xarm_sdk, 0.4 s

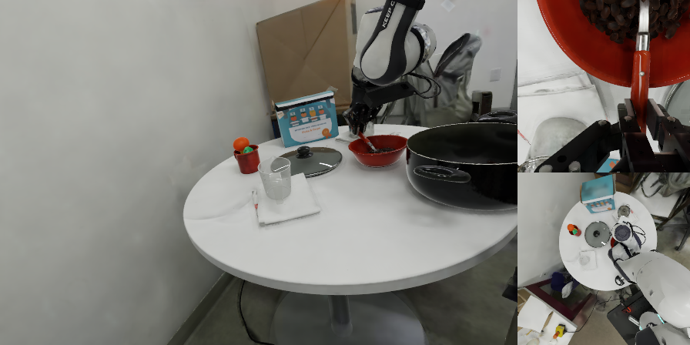R 664 -242 78, 31 -12 -94, 38 93 0, 17. Camera 189 462 345, 78 -49 -39, -59 -78 -22
arm.set_servo_cartesian([663.8, -241.9, 77.5, 180.0, 19.3, 157.9])
arm.set_gripper_position(161)

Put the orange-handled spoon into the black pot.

arm.set_servo_cartesian([666.4, -242.5, 94.2, 180.0, 19.4, 157.9])
arm.set_gripper_position(0)
